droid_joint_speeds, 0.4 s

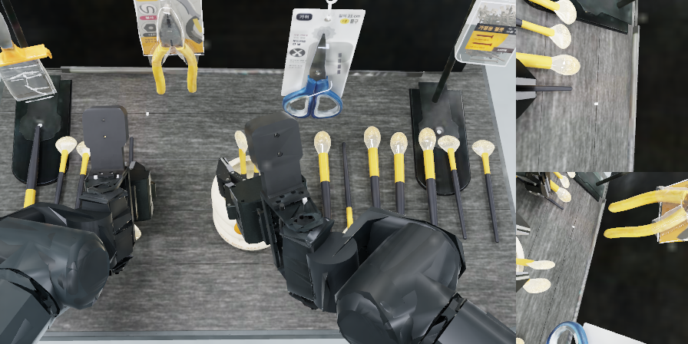R joints -31 -17 58 -85 -52 26 -32, 551 39 134, 76 34 -55, 39 -92 -3, 36. L joints -27 18 -39 -61 53 24 30, 595 202 19, 70 7 -71, 10 -100 0, 7. Camera 153 29 875, 47 -1 -88, 3 -100 3

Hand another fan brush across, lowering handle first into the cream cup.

[0.17, -0.28, 0.07, -0.57, 0.06, 0.05, -0.25, 0.66, 0.11, 0.17, 0.07, -0.48, 0.18, 0.25, 0.21, 1.00]
